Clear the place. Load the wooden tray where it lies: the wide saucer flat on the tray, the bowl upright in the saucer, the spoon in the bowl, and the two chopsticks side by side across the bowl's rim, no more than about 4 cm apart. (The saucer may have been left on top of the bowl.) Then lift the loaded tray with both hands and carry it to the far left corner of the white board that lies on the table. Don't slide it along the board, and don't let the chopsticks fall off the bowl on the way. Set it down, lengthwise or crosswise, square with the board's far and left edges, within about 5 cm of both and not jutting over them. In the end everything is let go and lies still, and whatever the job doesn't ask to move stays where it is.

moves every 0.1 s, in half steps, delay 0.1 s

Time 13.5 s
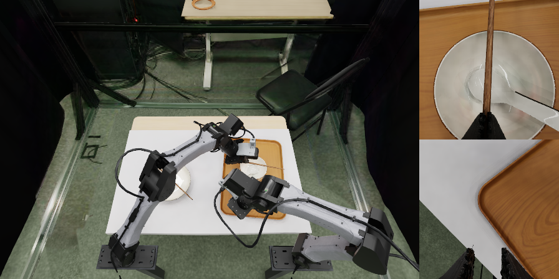C555 R515710323475594522570501571023 L531722371560579492478507403004

L494536473486510501497
L495536475486508503497
L499526478488508501497
L502520481489508498497
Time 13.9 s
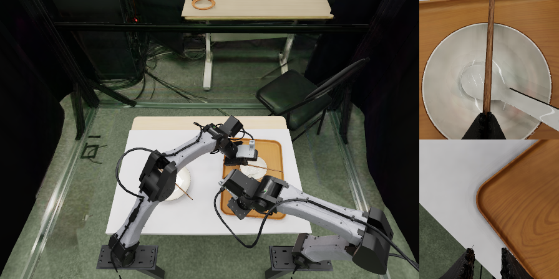C555 R515710323476594523571501571023 L530724370559580490477505403004

L500520482489508498497
L500520482489508498497
L500520480489508498497
L501518484492506500497
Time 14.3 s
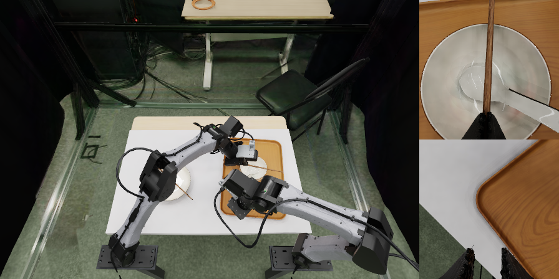C555 R515710323476594523571501571023 L531725370559580489476504403004

L499514488494504499497
L498504492
L499502494
hold
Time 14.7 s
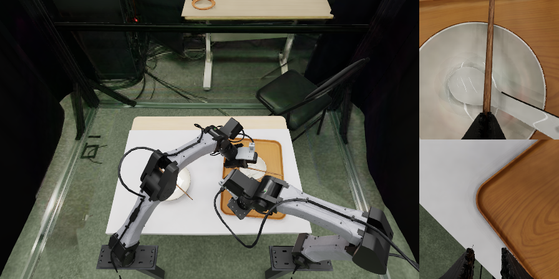C555 R515710323476594523571501571023 L531727368560579485474501403004

hold
hold
L498500500500500502514
L498500500500500502513
L498500500500500502510
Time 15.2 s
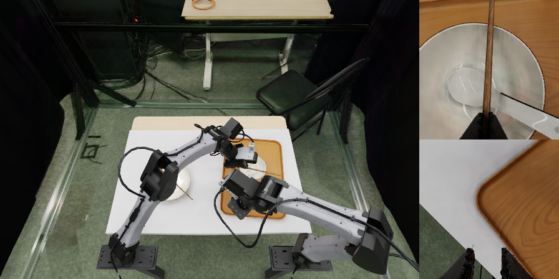C555 R515710323476594523571501571023 L531727368560579485474501404011

hold
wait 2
L494478501
L490458502
L472440504500490502500
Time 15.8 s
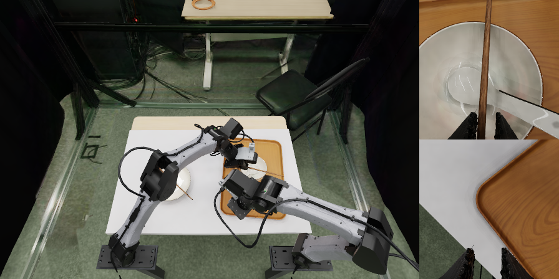C555 R515710323476594523571501571023 L531726368559579484473501404017

L457428507503480503500
L433428504503468505500
L418416509505458505500
L412412521509452504500
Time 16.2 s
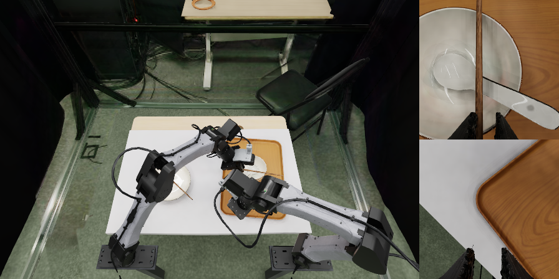C555 R515710323476594523571501571023 L525725364555582483478495403017

L416416537515448501500
L418428538515446501500
L417436534515446501500
L417436534515446501500
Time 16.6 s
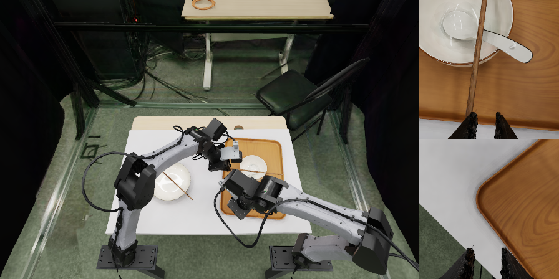C555 R515710323476594523571501571023 L511719363552585494499494400017

L415432535515446501500
L413432535515444501500
L413436533513444503500
L411440532511444504500
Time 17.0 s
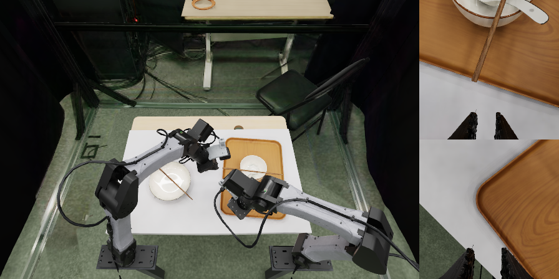C555 R515710323476594523571501571023 L498715363548587506521495402017

L408444528511446504500
L403448523509446504500
L399450518508446507500
R483492508 L397450514504444507500
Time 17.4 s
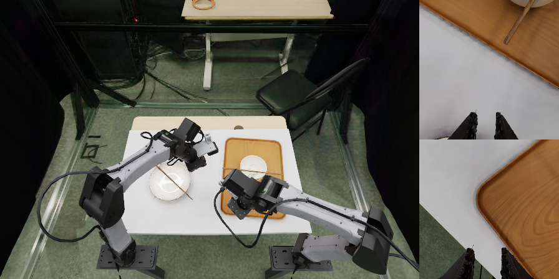C555 R515710323476594523571501571023 L486711365543589517542497409017

R467484517 L395454508502444508500
R443484529 L391458505502444508500
R424480539 L390462501500446508500
R419484542503500505500 L390462501500446508500
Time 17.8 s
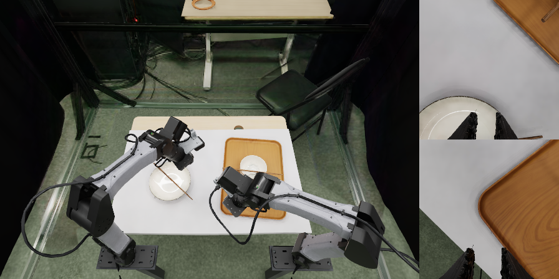C555 R510711325478595522570500571023 L473707366535591524561498421017

R416488545504500507500 L392462501500446508500
R414490547504502507500 L391464497500446508500
R412490548504502509500 L390464495498446509500
R410492548504502509500 L390464493498446509500
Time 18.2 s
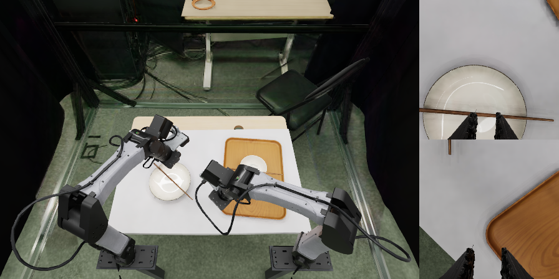C555 R499712331479595521570500572023 L459704366526592528577497436017

R412494548504502507500 L390466493498448509500
R410496548504502507500 L390464491498448509500
R412500546504502507500 L392460493500448508500
R414502545504504507500 L392458493500448508500
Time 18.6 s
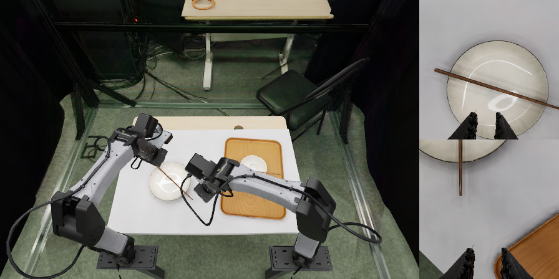C555 R487713338478595521569500572023 L445703366517595527589497455017

R416504545503504505500 L394454494502448508500
R416506545503504505500 L394452494504448507500
R419508544 L394450494504450507500
R447506530 L423454494506462507500
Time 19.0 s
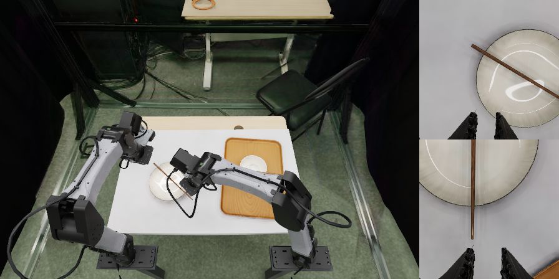C555 R473716345476594522569501572022 L431702366509596525597497477017

R456508526 L429460495506464507500
R465510520 L435470494506468507500
R460510523 L431472494504466507500
R476512513 L444472496506472507500
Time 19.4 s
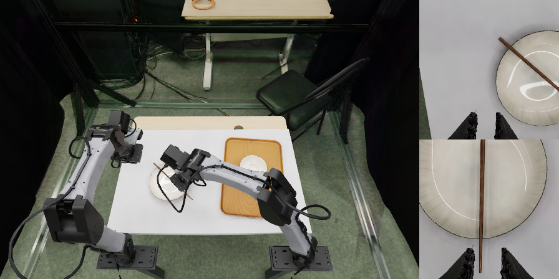C555 R465717350473593524569502572022 L422701365505597524600497491017

R486516509497504495500 L463472498506480507500
R489514506497504495500 L473472500508486507500
R486514509 L476470501508488509500
R488516509 L476470501508488509500
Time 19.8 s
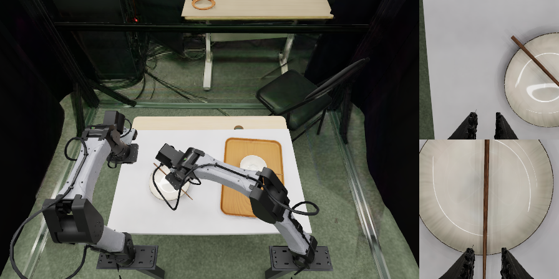C555 R461719352473593524569502572022 L419702365504597523600497496017

R491516506497504495500 L476470501508488509500
R491514506497504495500 L478472501508488507500
R491514506 L480474500508490507500
R493514506 L485480499507494505500
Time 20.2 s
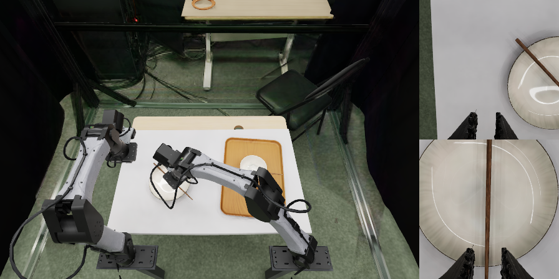C555 R458721353473594523569502572022 L418700365501597524600499499017

R498512502 L493486497505498503500
R502508502 L498490498
R504504499
R504504499
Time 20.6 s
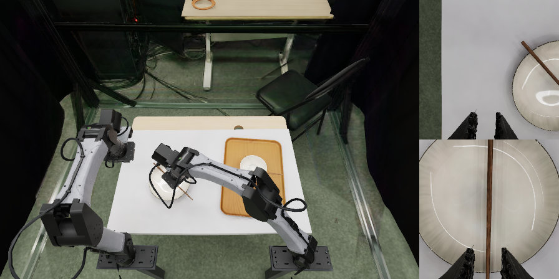C555 R457722354474594523569502572022 L416698365499597526600501501017

R504504499
R504504499
R504506499
R504504499
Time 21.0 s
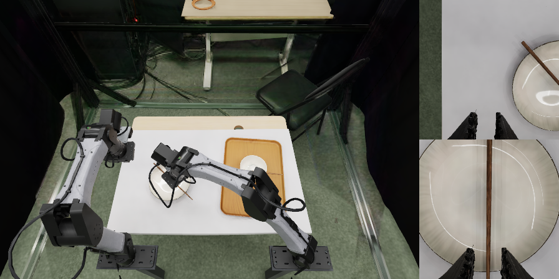C555 R457722354475594523570502571022 L416698365499597526600501501017

hold
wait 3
R496522501502498502500
R495542503
R495546503
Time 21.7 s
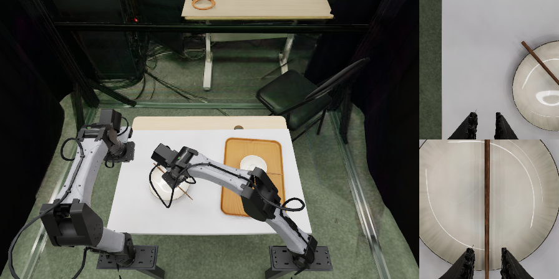C555 R458723354477595522571501571022 L416698365499597526600501501017

R489544506
R484538510506498507500
R484540510506498507500
R486540509503498505500
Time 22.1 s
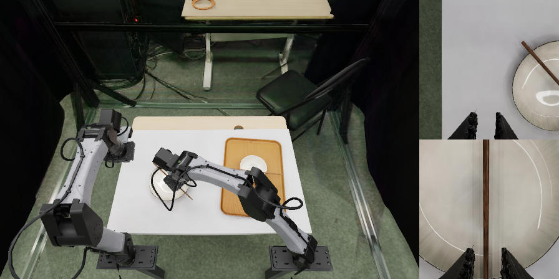C555 R459729353477595522571500571022 L416698365499597526600501501017

R486534509503498505500
R486530509503498505500
R490528508
R490530508
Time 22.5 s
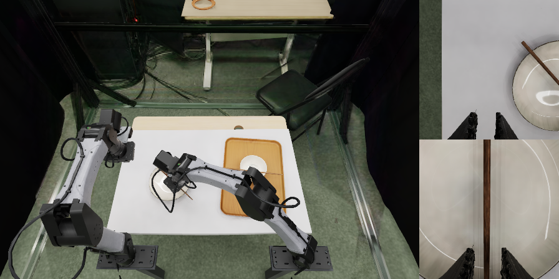C555 R458733354477595523571500571022 L416698365499597526600501501017

R491530506
R493524506
R493518506
R493514506
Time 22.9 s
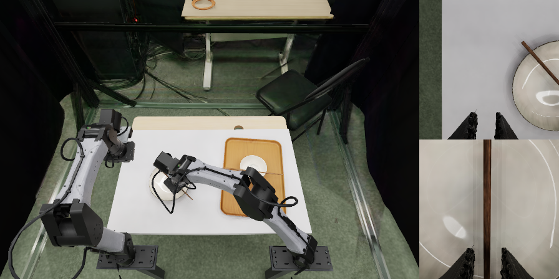C555 R457735354477595523571500571022 L416698365499597526600501501017

R493512506
R495512505
R495514505
R497512503
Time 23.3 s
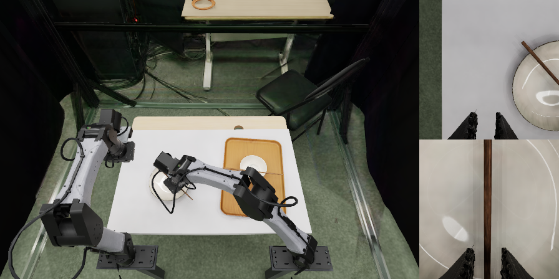C555 R457736354476594523571500571022 L416698365499597526600501501017

R497506503
R497502503
hold
hold
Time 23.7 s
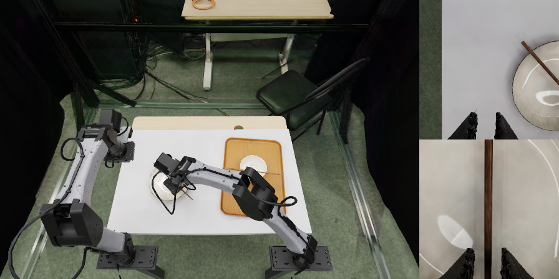C555 R456737355475594524570501571022 L416698365499597526600501501017

hold
hold
hold
R502502498498500498478
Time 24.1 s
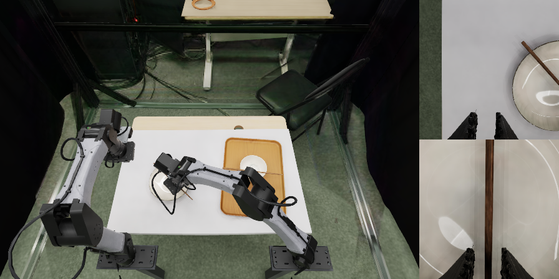C555 R456737355475594524570501571022 L416698365499597526600501501017

R502502498498500498478
R502500498500500498493
hold
hold
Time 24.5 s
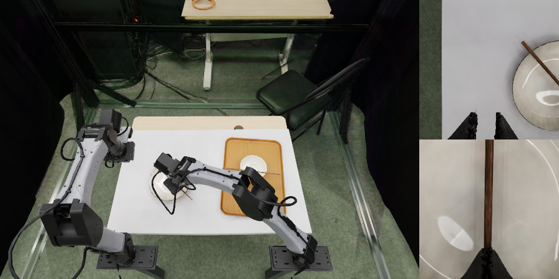C555 R456737355475594524570501572004 L416698365499597526600501501017

hold
R502482500
R504466499
R521448502500496500497
R536432507500492500497
R559424508500488502497
R576412510501486504497
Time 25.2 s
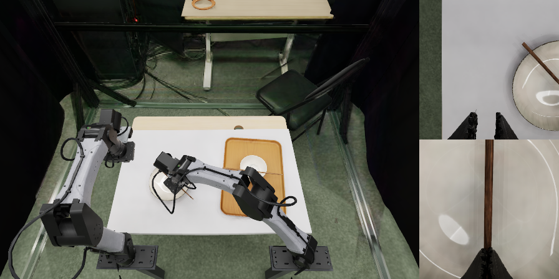C555 R458736355477595523568499573004 L416698365499597526600501501017

R586404512503486505497
R581404513504484509497
R580416509504482509497
R579426507504480507497
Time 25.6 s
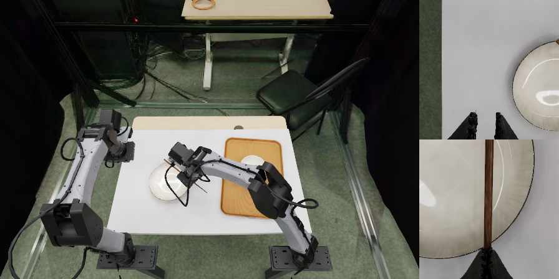C555 R472729358477595521565499576004 L416698365499597526600501501017

R579432507504480507497
R577432508504480509497
R581434507504480509497
R581436505504480509497
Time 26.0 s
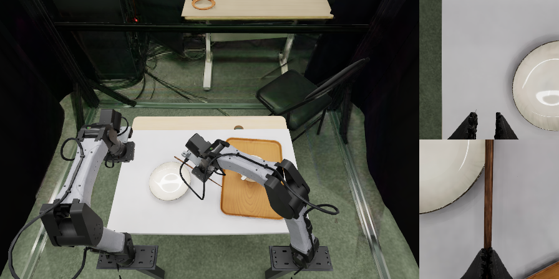C555 R485724361476595518559499580004 L416698365499597526600501501017

R582438503504480509497
R582442501504478507497
R584446498504478507497
R584450498503478505497
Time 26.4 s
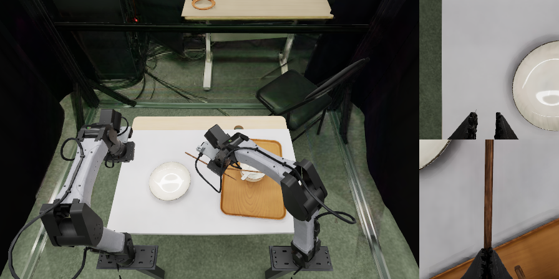C555 R499720365474595518554499584004 L416698365499597526600501501017

R585454496503478505497
R585456494503478505497
R584460492503476505497
R584462492501476506497
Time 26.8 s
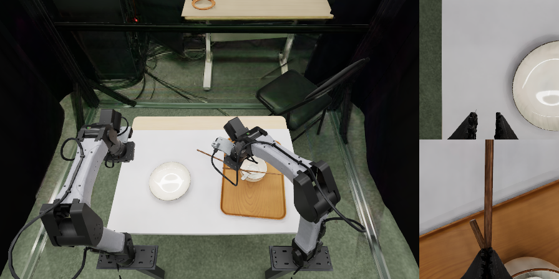C555 R513718368473595516549499587004 L416698365499597526600501501017

R582466491501476506497
R581468489501476506497
R581474487501476506497
R579476487504476507497
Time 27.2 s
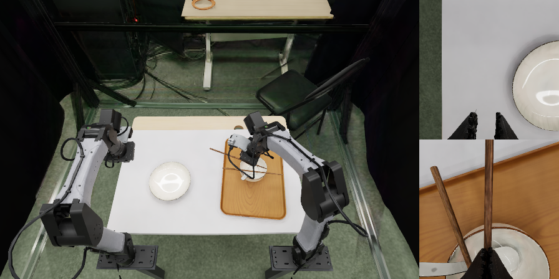C555 R528717371472595514542499591004 L416698365499597526600501501017

R577488486504476507497
R566494484504476507497
R541490481504480507497
R521498481502482508497
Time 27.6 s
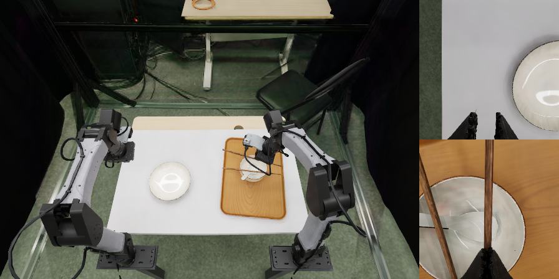C555 R541719373471595512536499593004 L416698365499597526600501501017

R508506480501484506497
R506514482501488506497
R503516487502490508497
R501506494504494507497
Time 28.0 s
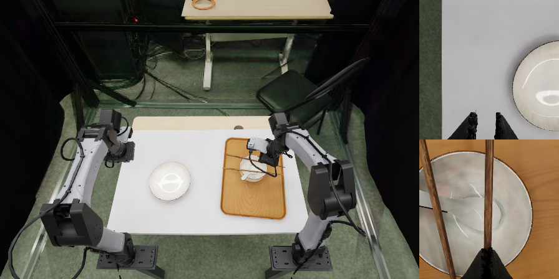C555 R544722371471595509530500595004 L416698365499597526600501501017

R496504499504496507497
R492506500504496507497
R491510498502498508497
R493514497502498508497
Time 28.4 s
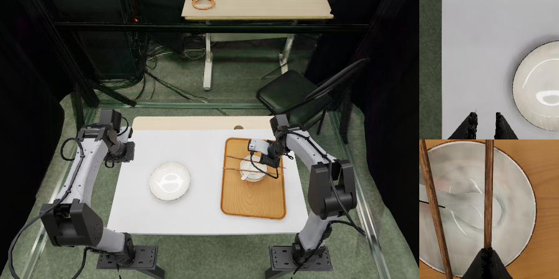C555 R545724371471595509528500596004 L416698365499597526600501501017

R493514497502498508497
R493512497504498507497
R496508499503500505497
R498506498
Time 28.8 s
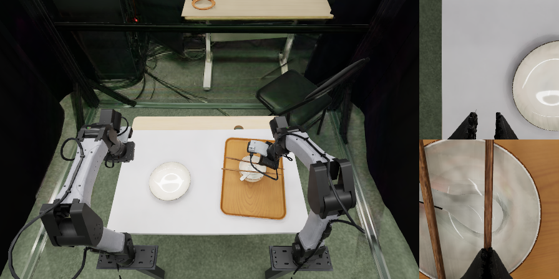C555 R545726371469595509527500596004 L416698365499597526600501501017

R499502496
R499502494
R499502494
R499502494
R499502494
